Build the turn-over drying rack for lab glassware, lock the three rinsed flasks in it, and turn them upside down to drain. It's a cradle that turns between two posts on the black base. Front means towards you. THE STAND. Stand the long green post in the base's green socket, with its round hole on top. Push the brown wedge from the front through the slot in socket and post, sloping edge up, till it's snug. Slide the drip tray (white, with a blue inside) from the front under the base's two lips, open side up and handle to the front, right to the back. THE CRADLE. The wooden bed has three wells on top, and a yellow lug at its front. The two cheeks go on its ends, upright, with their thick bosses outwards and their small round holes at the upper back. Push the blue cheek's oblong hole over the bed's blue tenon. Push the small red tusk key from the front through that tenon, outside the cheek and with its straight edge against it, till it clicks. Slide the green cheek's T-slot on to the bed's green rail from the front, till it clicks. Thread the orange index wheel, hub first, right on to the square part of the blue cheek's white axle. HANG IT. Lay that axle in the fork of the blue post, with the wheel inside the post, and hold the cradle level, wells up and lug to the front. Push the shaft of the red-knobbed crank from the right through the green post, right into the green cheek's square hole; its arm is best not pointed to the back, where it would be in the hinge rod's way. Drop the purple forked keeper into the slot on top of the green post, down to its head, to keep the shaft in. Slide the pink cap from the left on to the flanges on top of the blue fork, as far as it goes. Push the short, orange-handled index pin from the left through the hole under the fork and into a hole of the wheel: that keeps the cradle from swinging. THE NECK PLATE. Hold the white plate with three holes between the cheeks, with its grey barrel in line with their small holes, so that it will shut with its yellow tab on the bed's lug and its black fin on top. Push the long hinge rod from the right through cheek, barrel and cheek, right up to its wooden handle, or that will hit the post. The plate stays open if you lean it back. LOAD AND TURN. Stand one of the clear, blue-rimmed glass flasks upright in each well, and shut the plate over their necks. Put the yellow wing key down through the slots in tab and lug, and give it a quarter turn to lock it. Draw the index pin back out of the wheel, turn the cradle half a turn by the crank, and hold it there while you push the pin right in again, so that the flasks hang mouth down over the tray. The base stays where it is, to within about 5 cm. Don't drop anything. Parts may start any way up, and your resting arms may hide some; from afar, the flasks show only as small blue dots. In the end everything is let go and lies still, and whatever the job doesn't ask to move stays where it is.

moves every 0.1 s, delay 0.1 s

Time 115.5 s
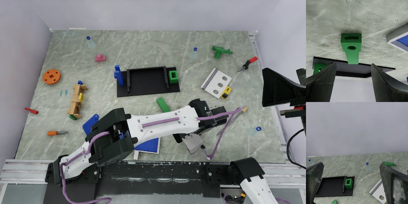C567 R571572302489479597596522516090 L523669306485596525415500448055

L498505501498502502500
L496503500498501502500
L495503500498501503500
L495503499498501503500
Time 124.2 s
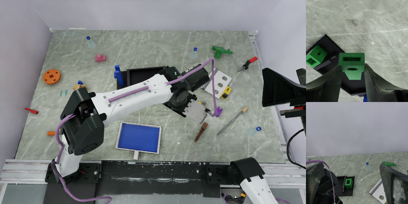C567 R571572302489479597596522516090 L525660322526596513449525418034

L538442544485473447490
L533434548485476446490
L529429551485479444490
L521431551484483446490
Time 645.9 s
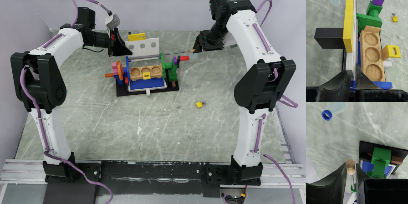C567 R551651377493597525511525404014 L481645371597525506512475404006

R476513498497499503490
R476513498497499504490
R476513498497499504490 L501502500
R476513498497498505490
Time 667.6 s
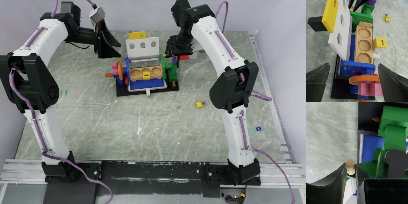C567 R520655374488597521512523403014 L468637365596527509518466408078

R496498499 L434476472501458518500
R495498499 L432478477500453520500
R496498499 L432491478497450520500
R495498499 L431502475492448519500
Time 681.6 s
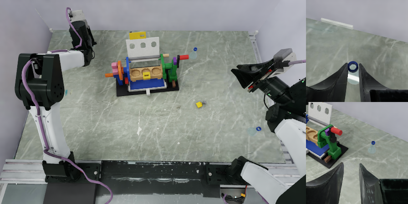C567 R574622337438501578578499562024 L419660411470529591595502531017

L542431465497501501490
L550438457495501501490
L550447451494500501490
L548448450494499500490
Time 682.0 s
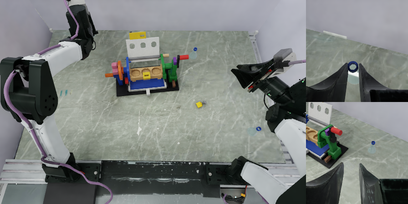C567 R574622337438501578578499562024 L431637405472526592596501529017

L546444451496497500490
L547448449496497500490
L548448448496497500490
L548452445496496500490
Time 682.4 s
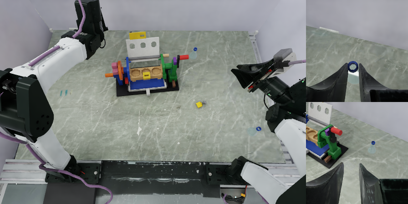C567 R574622337438501578578499562024 L446623393472529592596501528017

L547457442496496501490
L547465439496495502490
L546472438495495502490
L547489439494494503490
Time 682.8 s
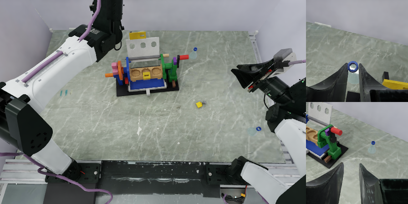C567 R574622337438501578578499562024 L465611380473530591596501528017

L546504441493494504490
L535530447494493505490
L526552455494493506490
L508563470494493506490
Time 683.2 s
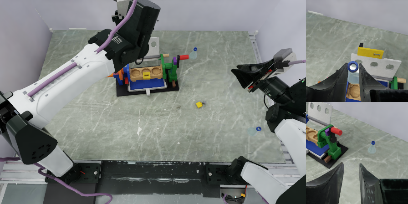C567 R574622337438501578578499562024 L483610364474532591596500528017

L495565481495493507490
L490550490497494505490
L493533494501495502490
L497516498504496499490
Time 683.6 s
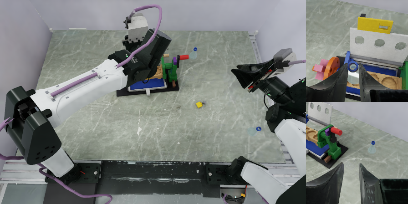C567 R574622337438501578578499562024 L484628359469537588595506532017

L499509500505496499490
L498506499503497500490
L497506497502497502490
L495507495500498503490
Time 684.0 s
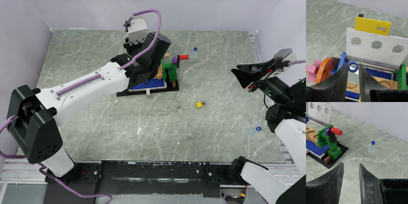C567 R574622337438501578578499562024 L485629361469534589594500533017

L495507493499498504490
L493508493498498505490
L494509492498498505490
L493509493498498505490
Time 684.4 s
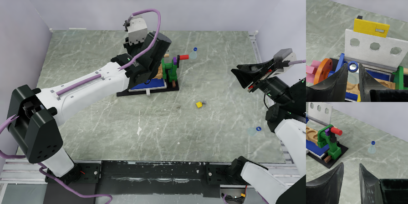C567 R574622337438501578578499562024 L486628361469533589594498534017

L493509492498498505490
L493509493498498505490
L494509492498498506490
L493509492498498506490
L493509493498498506490
L493509493498498505490
L493509493497499505490
L494509492497499505490
L494509492497499505490
L495509492498499505490
L494509492498499505490
L494509492498499505490
L494509492497499505490
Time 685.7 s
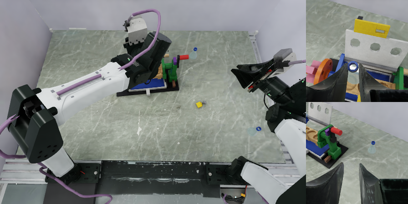C567 R574622337438501578578499562024 L486628361468533589594498534017

L494509492497499505490
L494508492497499505490
L494508492497499505490
L494508492497499505490
L494508492497499505490
L494508492497499505490
L494508492497499505490
L494507493498499505490
L496504495498499504490
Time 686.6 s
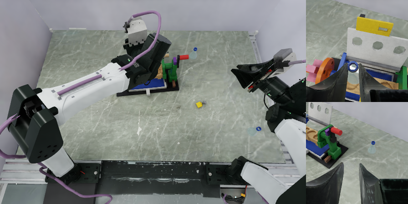C567 R574622337438501578578499562024 L485630361467533588594500535017

L498502496
L499500497
L500500497
L501500498
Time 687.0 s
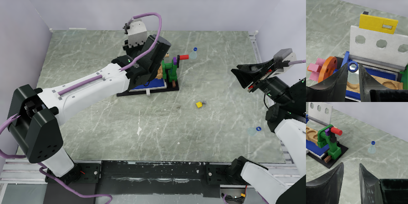C567 R574622337438501578578499562024 L484631360466534588593502535017

L501499498
L501499498
L501503498
L502506498500501500490
L502510497
L502513497
L503512497
L505510498502501498490
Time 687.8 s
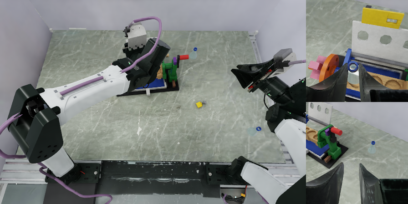C567 R574622337438501578578499562024 L483634359465535587593505535017

L506510499502501497490
L506510499502501497490
L506510499502501497490
L506511498
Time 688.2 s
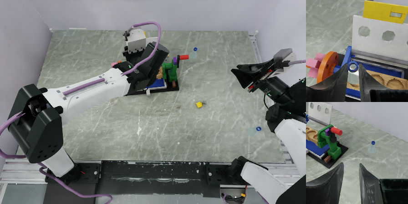C567 R574622337438501578578499562024 L482637359465535587593504536017

L507509498
L507508499
L507508499
L506508499
